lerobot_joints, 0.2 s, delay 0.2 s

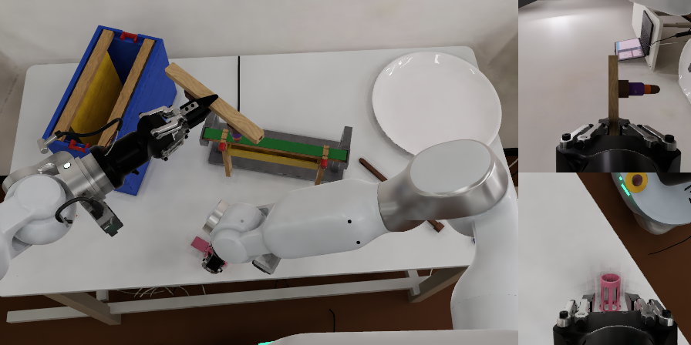R joints 15 82 -91 87 -69 34 -30, 384 115 14, 13 22 -97, -86 52 0, 45. L joints -18 -16 71 -112 19 -13 -21, 511 88 438, 58 -81 0, 0 0 -100, 14. Camera 108 26 1081, 40 -1 -91, -2 -100 0
{"right_j1.pos": 15.4, "right_j2.pos": 81.9, "right_j3.pos": -90.8, "right_j4.pos": 86.8, "right_j5.pos": -68.6, "right_j6.pos": 33.7, "right_j7.pos": -30.0, "right_grip.pos": 50, "left_j1.pos": -17.5, "left_j2.pos": -16.1, "left_j3.pos": 71.3, "left_j4.pos": -112.4, "left_j5.pos": 18.6, "left_j6.pos": -13.5, "left_j7.pos": -21.3, "left_grip.pos": 15}

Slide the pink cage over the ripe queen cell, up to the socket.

{"right_j1.pos": 15.6, "right_j2.pos": 81.9, "right_j3.pos": -90.9, "right_j4.pos": 86.6, "right_j5.pos": -68.5, "right_j6.pos": 33.7, "right_j7.pos": -29.6, "right_grip.pos": 0, "left_j1.pos": -17.5, "left_j2.pos": -16.1, "left_j3.pos": 71.3, "left_j4.pos": -112.4, "left_j5.pos": 18.6, "left_j6.pos": -13.5, "left_j7.pos": -21.3, "left_grip.pos": 0}
